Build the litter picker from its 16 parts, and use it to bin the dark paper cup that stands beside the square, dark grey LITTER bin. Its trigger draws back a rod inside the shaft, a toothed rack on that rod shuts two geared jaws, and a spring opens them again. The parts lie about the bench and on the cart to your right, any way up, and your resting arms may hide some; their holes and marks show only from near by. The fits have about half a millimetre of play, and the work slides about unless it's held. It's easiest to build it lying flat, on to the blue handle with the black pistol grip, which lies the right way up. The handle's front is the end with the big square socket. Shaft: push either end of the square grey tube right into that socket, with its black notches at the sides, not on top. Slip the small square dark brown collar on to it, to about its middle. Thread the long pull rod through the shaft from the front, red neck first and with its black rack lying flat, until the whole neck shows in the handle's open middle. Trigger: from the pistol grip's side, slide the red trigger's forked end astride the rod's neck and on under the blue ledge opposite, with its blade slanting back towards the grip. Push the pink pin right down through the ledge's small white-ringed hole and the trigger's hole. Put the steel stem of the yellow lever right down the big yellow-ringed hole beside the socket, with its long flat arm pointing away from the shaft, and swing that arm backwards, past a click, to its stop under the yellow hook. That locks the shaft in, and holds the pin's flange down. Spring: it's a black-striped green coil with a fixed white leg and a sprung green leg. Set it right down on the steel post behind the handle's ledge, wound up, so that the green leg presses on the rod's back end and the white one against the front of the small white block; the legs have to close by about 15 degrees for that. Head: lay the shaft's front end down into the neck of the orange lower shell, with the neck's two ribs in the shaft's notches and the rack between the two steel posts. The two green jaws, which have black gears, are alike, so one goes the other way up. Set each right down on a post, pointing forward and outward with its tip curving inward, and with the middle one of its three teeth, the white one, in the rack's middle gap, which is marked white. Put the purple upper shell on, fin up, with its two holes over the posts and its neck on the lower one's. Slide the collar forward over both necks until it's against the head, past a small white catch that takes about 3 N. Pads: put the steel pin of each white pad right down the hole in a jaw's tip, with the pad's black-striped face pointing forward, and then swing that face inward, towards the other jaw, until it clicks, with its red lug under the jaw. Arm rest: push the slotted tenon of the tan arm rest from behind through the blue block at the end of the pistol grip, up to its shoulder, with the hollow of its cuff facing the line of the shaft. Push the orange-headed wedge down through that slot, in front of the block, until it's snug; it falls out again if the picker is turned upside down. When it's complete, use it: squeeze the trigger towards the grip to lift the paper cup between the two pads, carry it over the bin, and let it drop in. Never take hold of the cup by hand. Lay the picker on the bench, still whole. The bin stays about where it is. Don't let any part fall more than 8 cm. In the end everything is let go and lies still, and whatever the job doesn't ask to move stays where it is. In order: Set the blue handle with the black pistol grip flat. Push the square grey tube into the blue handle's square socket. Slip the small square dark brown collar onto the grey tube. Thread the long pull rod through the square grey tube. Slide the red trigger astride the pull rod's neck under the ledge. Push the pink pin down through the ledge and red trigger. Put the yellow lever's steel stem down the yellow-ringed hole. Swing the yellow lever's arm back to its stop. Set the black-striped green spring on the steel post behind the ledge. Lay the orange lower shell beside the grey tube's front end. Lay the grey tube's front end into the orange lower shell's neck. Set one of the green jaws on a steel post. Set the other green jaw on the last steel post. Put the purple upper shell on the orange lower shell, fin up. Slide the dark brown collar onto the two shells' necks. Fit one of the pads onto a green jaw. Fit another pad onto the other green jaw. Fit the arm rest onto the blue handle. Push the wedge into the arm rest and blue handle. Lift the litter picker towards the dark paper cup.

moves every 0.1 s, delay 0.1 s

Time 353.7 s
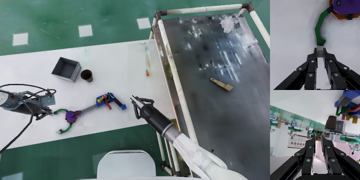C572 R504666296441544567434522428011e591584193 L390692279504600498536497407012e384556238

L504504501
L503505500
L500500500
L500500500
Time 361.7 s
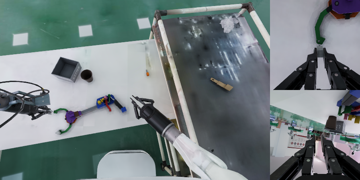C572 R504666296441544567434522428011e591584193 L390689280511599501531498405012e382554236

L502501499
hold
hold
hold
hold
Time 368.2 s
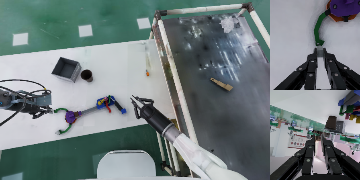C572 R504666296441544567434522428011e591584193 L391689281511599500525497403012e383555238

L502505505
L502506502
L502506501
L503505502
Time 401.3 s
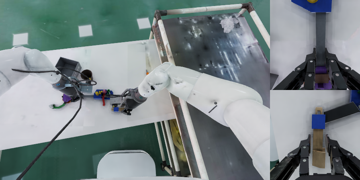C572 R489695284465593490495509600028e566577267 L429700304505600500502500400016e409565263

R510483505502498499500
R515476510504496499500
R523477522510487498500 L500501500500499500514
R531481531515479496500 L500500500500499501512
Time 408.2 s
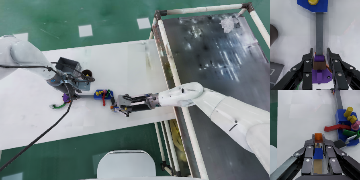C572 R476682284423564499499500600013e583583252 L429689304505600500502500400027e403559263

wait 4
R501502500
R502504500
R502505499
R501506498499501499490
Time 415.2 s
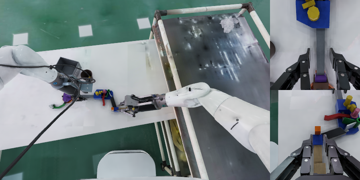C572 R484684284423564498499501600021e584582251 L436697304517599500502500400038e407564262

L502506499
L502505499
L501502500500500500462
L500500500500500500462
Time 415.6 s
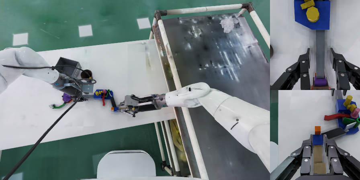C572 R484684284423564498499501600021e584582251 L436699304517599500502500400033e408565262

L500500500500500500472
L499500500500500500485
L499500500500500500485
L500500500500500500485
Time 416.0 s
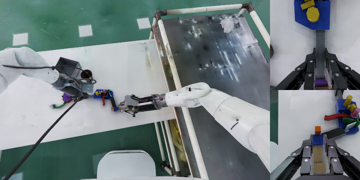C572 R484684284423564498499501600021e584582251 L436699304517598500502500400016e408565262

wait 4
R504498501496502499500
R507496502491504499500
R515490507483508497500
R519486509476512495500
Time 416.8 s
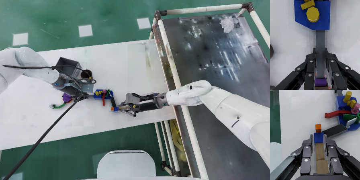C572 R486683284424565495505512599021e585580254 L436699304517598500502500400016e408565262

R523482513473515493540 L501493500
R526482513471518490540 L502486500
R526480513473520487540 L505470502500502500490
R527481514475522484540 L506458504501503500490
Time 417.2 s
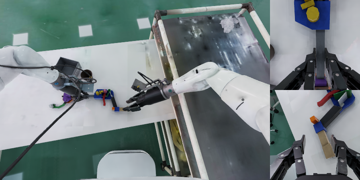C572 R496678287430570485533549581056e585572264 L437695304517598499502499400016e406563262

R529482515478524482534 L515458507502505499490
R528484516482523482521 L521464507501506499490
R519488512491514488508 L514479504500504499490
R518489512493516488500 L526484508502507499490
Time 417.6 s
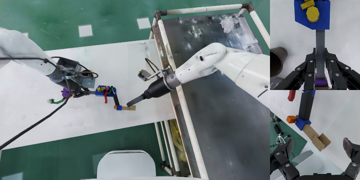C572 R505672290443580482567558546095e590560271 L443681306518598500497500400016e403557264

R521488510489524485500 L539484508502509499490
R522486513492525484500 L556481514503512498490
R520487515495524486500 L556482515504513498490
R514490511498516490500 L553490513504513499490
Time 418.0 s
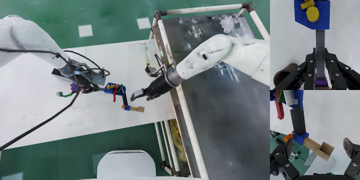C572 R512668292455588487588546511096e593550275 L459675310520598500485503401016e409556270

R510493509500509494500 L553496512504512500490
R504495506500504497500 L548504512504511500490
R502498504 L543509512504510500490
R501499502e500503499 L529508509503506500490
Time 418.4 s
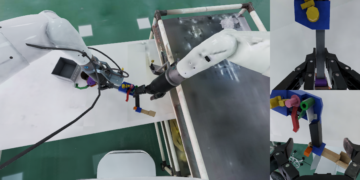C572 R515666295461591491592539498096e594545276 L478675314520598502469508405016e422557276

L521506505502504500490
L509502503
L504500502
L502499501
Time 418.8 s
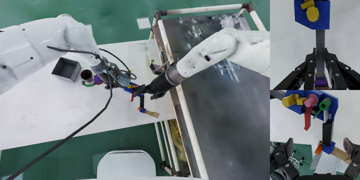C572 R516665295461592491592539498096e594545276 L484677316520598503465510407016e429558278

L501499501
L502499501
L502499501
L501499502
L501499501
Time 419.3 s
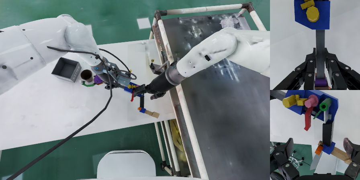C572 R516665295461592491592539499096e594545276 L484677316520598503465510407016e429558278

hold
hold
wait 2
R499503500 L500502501
R498506500 L499504501
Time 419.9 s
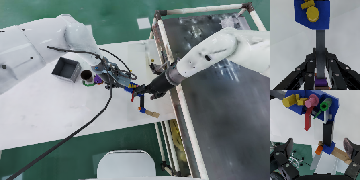C572 R516666295461592491592539498096e594545276 L484677316520598503464510407016e429558278

R496511501502501500500 L499509500
R495516502 L499513498
R495520500502500500500 L498516498
R495521501502500499500 L498517499499500499490
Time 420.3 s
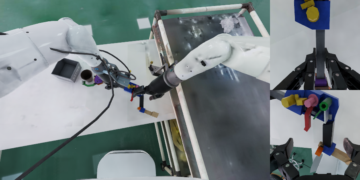C572 R515670296461592493592539498096e593548276 L484680317520598504464511407016e430560277

R493521499502501499500 L498518499
R493521500503501500500 L499517499
R493521499 L501515499
R494521499502500500500 L501514499499499498490
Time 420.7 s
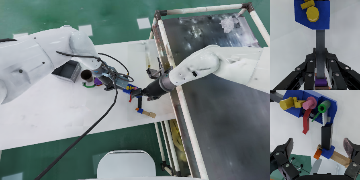C572 R513678296462592497592538498096e591553275 L482687317520598503464510407016e432562276

R493521500 L501510499
R492520499502500499500 L501507499
R491520499 L502503499
R490518498 L503501498
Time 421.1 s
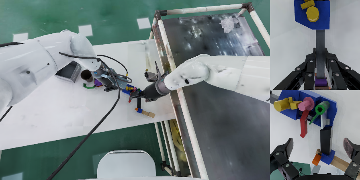C572 R511686297463593500593537498096e588558274 L481691317521598503465510407016e434564275

R493511499 L502500498e502496503
R492509498 L502501498e502496503
R493509500
R493510500
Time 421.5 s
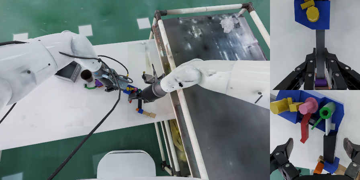C572 R509692296463593500593537499096e584561274 L482691317522597503465510407016e434563276

R494506500e496509496
R494504500e497508496
R497506498
R500504498500500500484
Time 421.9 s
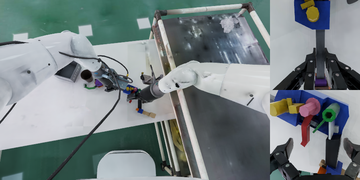C572 R508694297463593500593537499096e583564273 L482691317522598502465510407016e434563276

R502501500500500501484
R504499501500500501474
R506500501500501500483
R503500501500500500460
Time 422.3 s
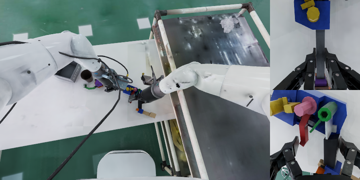C572 R509695296462593500593538499073e583565272 L482691317522598502465510407016e434563276

R501500501500500500460
R499500501500501500460 L502499500
R499500501500501500460 L502499500
R499500501500500500460 L502499499
